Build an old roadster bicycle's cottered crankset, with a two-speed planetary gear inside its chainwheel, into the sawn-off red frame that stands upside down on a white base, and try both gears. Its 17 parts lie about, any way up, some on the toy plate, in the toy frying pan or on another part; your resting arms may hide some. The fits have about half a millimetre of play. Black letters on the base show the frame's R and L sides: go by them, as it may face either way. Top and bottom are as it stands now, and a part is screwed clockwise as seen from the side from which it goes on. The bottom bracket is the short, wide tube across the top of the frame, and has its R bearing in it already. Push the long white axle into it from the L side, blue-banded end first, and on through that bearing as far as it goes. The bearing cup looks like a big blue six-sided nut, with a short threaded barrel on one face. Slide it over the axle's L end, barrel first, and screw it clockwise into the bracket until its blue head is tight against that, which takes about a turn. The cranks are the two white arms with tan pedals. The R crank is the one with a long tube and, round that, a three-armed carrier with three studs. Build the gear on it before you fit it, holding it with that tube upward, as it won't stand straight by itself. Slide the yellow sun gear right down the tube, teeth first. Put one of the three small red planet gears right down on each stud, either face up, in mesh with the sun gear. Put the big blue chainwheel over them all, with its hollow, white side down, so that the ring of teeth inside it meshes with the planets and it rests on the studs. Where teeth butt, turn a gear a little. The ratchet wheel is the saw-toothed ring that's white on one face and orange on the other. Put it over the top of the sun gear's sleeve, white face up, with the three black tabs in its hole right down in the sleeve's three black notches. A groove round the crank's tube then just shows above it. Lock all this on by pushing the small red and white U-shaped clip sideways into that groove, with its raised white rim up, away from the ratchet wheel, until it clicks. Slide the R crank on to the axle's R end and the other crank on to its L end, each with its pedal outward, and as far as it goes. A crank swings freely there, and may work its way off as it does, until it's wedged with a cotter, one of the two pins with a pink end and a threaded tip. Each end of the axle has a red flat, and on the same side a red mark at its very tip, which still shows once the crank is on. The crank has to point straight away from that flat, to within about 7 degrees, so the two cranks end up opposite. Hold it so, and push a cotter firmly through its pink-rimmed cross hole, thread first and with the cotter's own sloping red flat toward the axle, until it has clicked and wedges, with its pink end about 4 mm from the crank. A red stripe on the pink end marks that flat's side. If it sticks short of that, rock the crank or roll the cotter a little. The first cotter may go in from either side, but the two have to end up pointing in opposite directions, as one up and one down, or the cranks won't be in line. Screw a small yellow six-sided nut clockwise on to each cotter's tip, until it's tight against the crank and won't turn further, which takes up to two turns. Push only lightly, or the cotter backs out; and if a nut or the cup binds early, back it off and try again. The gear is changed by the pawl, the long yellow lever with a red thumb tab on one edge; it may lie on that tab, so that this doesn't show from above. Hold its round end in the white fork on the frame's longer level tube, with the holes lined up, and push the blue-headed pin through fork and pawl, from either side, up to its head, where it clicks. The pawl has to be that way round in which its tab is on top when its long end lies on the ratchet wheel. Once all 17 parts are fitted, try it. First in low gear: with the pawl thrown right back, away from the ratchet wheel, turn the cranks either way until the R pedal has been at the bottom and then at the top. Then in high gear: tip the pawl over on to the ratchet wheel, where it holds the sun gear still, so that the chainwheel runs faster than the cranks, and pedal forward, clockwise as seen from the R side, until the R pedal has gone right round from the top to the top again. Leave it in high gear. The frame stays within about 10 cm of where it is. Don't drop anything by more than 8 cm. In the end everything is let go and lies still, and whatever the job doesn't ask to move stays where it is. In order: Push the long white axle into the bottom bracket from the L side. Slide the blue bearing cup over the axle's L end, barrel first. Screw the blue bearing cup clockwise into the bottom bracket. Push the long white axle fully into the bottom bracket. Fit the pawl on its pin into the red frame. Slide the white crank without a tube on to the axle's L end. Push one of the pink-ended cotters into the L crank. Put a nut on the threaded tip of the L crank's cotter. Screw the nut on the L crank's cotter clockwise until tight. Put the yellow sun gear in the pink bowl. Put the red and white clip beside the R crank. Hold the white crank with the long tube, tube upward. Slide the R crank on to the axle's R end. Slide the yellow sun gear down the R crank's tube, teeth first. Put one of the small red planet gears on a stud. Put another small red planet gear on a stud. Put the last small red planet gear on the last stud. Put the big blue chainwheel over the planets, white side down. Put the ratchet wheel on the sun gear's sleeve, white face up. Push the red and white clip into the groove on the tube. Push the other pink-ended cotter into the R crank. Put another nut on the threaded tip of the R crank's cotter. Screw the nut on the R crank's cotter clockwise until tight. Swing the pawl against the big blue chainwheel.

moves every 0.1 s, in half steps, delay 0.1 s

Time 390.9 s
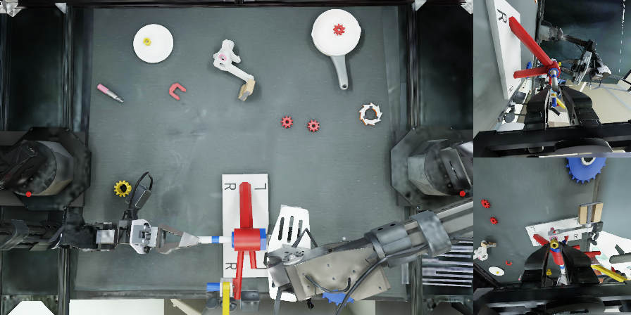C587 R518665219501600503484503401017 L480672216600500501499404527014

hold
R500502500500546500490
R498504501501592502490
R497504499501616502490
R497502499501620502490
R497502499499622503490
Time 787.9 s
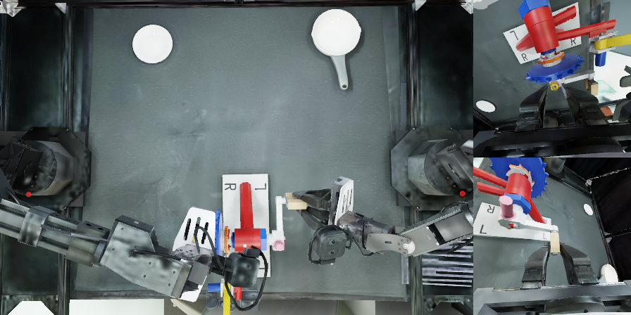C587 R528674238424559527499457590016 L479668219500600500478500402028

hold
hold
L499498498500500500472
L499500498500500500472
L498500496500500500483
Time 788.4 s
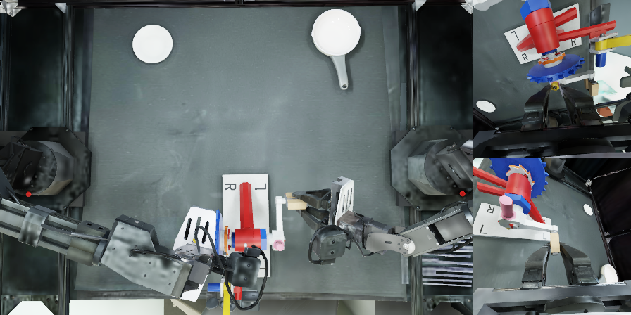C587 R528674238424559527499457590016 L479668219500600500479500402018

L497500499500500500483
L498500496500500500483
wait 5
L500502500500516500490
L500500500500534500490
L500500500500542500490
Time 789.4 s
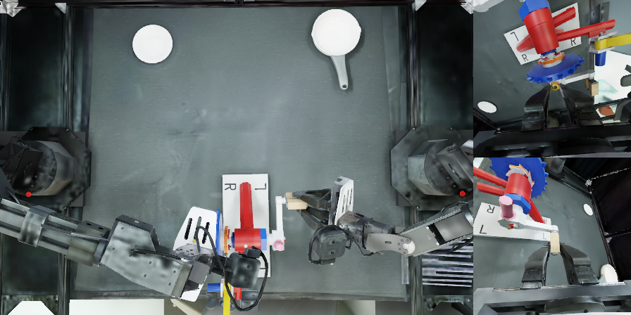C587 R528674238424559527499457590016 L479668219500600500474500403018

L500502500500544500490
L498502501500544500490
L500500500500544500490
L497500499500546500490
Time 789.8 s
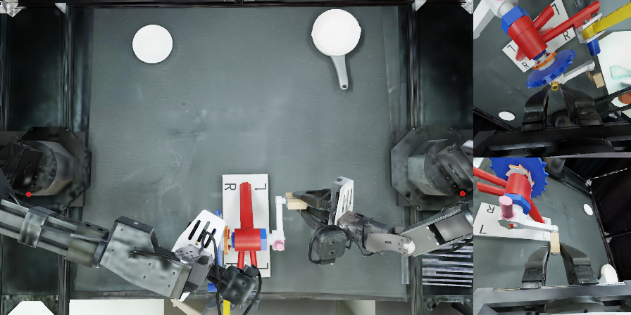C587 R528674238424559527499457590016 L479668219500600500449500414018

L498500501500546500490
L498502501500544500490
L498502501500544500490
L499502503500544500490
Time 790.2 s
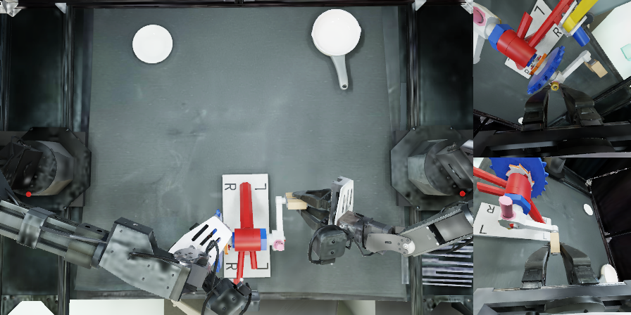C587 R528674238424559527499457590016 L479667219500600500427500431018

L500500500500500500490
L500500500500500500490
hold
hold
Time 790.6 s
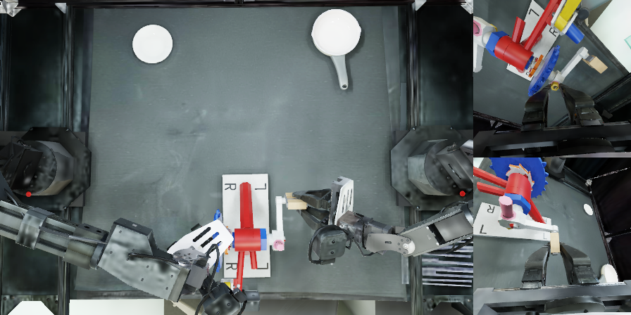C587 R528674238424559527499457590016 L479667219500600501422500437018

hold
hold
L500500500500512500490
L500500500500522500490
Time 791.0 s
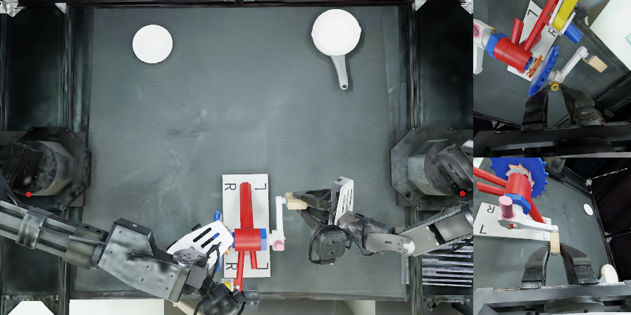C587 R528674238424559527499457590016 L479667219500600501420500440018

L502500499500528500490
L500500500500528500490
L500498500499530498490
L500500500500530500490
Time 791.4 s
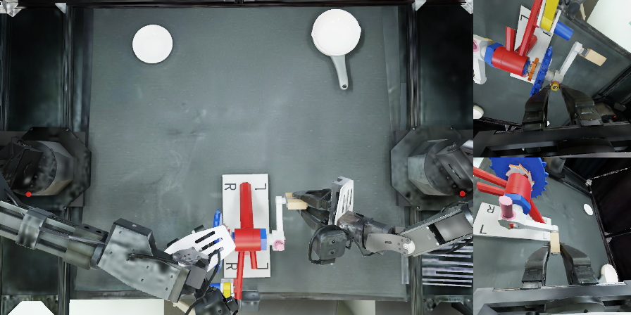C587 R528674238424559527499457590016 L479667219499600501411500454018

L500500500499530498490
L502500499499530498490
L500500500499530498490
L502500499499528498490
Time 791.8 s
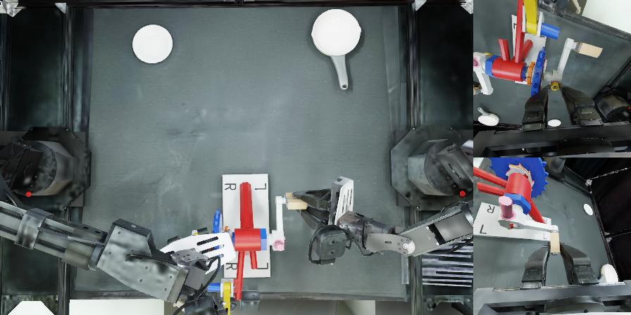C587 R528674238424559527499457590016 L479667219499600501404500471018

L500502500499528498490
L501502502499530498490
L501500502499520498490
L501502502499508498490
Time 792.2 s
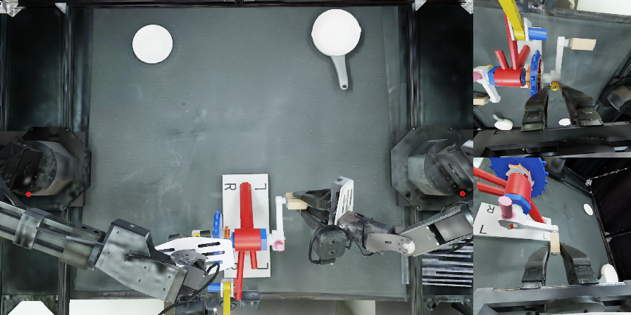C587 R528674238424559527499457590016 L479667219499600501401499488018

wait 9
L496502500500502500490
L492504502501502502490
L493504504
L493504504
L493504504
L492504502
L492504502
L494504501
L494504501
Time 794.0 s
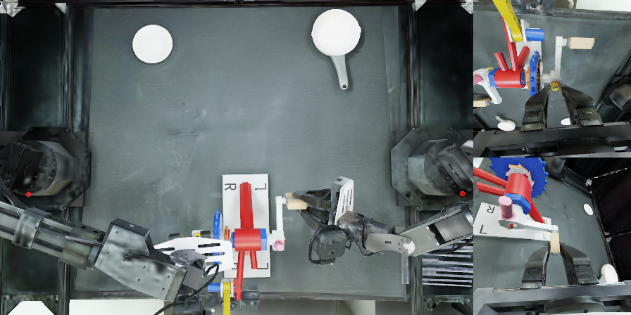C587 R528674238424559527499457590016 L479667219500600500400500490018

L494502501
L494502501
L496504502
L496502500
L496502502501512502490
L496502502499524503490
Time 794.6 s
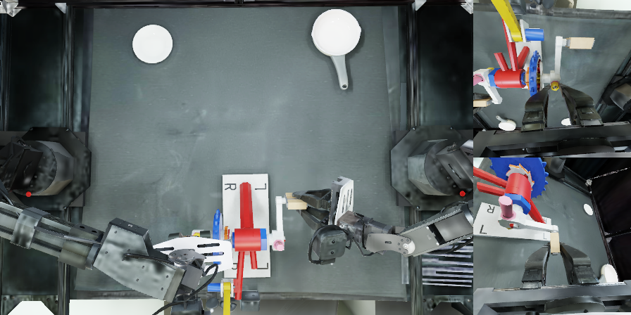C587 R528674238424559527499457590016 L479667219500600501400500492018

L496504502499530503490
L496504502499530503490
L496504502499530503490
L498504501499532503490
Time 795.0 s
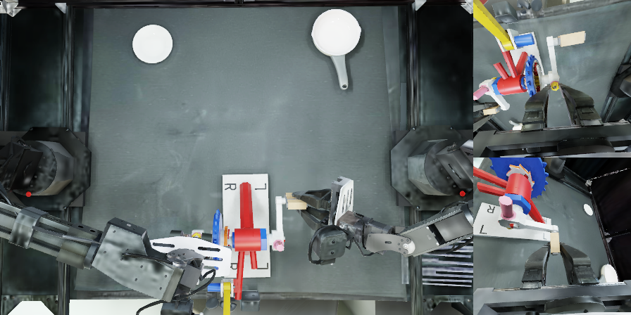C587 R528674238424559527499457590016 L479667219500600500401500511018

L498504501501532502490
L500502500501530502490
L498504501499530503490
L498504501499532503490
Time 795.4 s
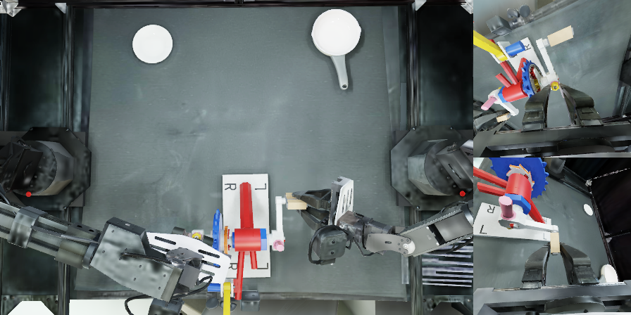C587 R528674238424559527499457590016 L479667219500600501405500531018

L498504501499532503490
L498504501499532503490
L498504501499532503490
L498504501499532503490
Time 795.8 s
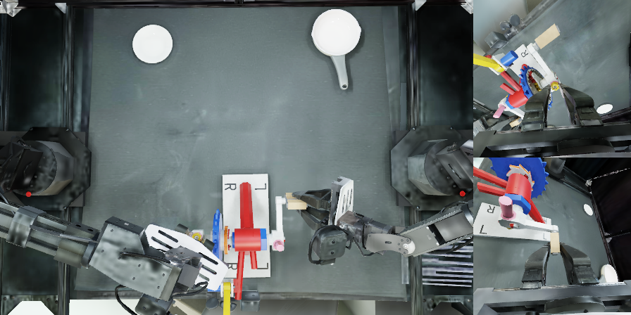C587 R528674238424559527499457590016 L478667219500600501413499550018

L498504501499520503490
L501504502500508500490
hold
L498506501
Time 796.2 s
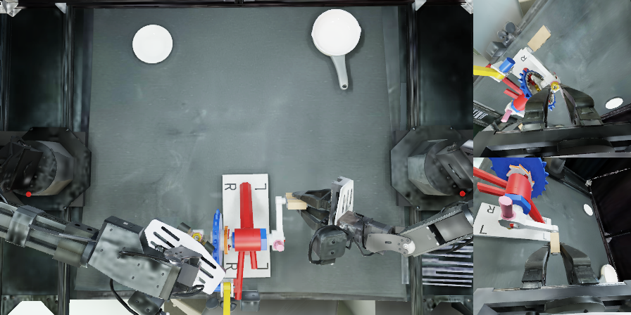C587 R528674238424559527499457590016 L478667219500600501420500560018

hold
L498504501
hold
L499506503
L500504500
L503502501
L503504501501510502490
L501504502500522504490
L502504499499530503490
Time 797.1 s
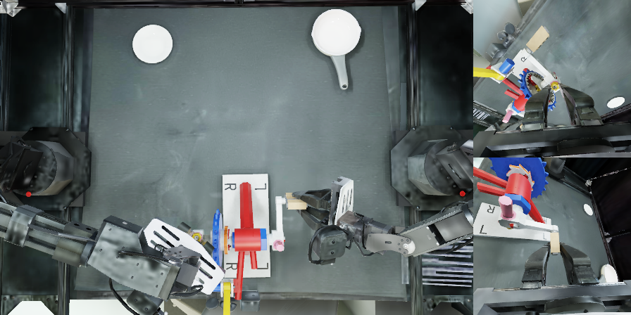C587 R528674238424559527499457590016 L478667219500600501422500563018

L501504502499532503490
L502502499501532502490
L500500500500500500490
L500500500500500500490
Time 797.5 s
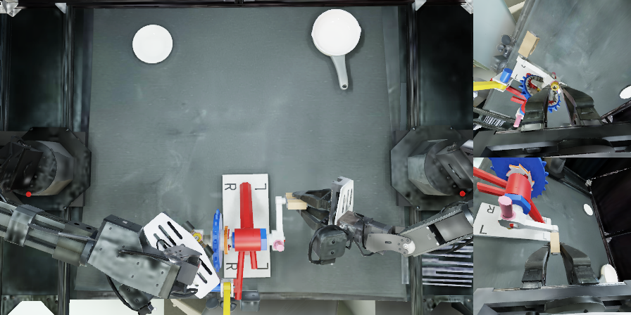C587 R528674238424559527499457590016 L478667219500600501435499576018

hold
hold
hold
hold
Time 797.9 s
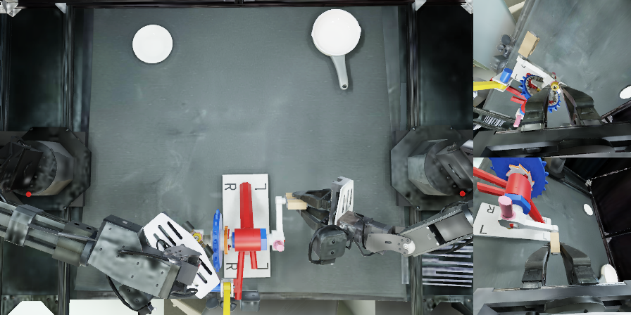C587 R528674238424559527499457590016 L478667219500600501435499576018

L500502500500512500490
L502500499500524500490
L502500499500530500490
L500502500498532501490
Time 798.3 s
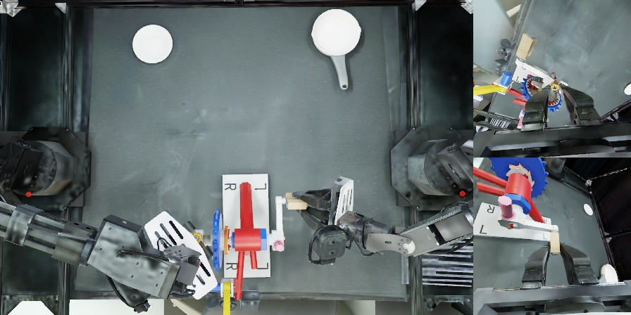C587 R528674238424559527499457590016 L478667219500600501442499582018

L502500499498532501490
L502500499498532501490
L502500499500532500490
L502502499500532500490
